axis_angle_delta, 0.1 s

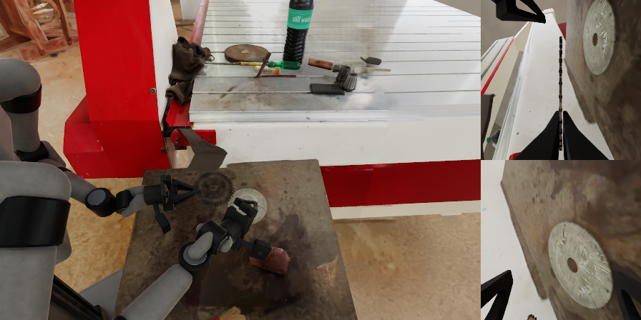R 448 -220 -1, 82 32 -47, -47 -9 -88, 90. L 357 -82 38, 92 -37 -10, -2 22 -98, 3. Camera 194 -525 599, 43 58 -69, 82 -57 2

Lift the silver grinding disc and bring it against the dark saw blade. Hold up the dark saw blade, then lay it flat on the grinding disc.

right position: -0.9 -0.2 -0.4; rotation: -0.01 1.00 0.01 1.5; gripper: 9.0
left position: 0.0 0.0 0.0; rotation: 0.24 0.69 0.68 0.1; gripper: 0.0
